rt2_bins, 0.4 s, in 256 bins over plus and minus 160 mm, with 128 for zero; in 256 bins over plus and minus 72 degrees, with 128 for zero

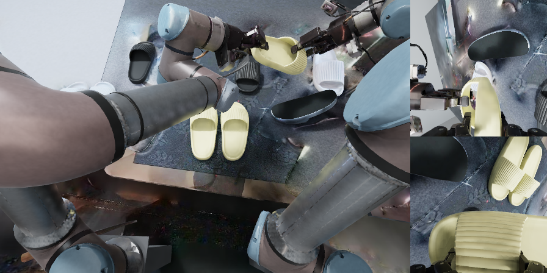R 658 -286 224, 15 63 -76, -32 76 57, 74. L 606 -137 282, 31 -80 -52, 17 58 -80, 37. Camera 67 13 760, 44 2 -90, 2 -100 -1

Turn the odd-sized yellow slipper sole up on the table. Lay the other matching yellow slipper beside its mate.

0 128 127 128 128 128 128 0 128 128 128 128 128 128 254
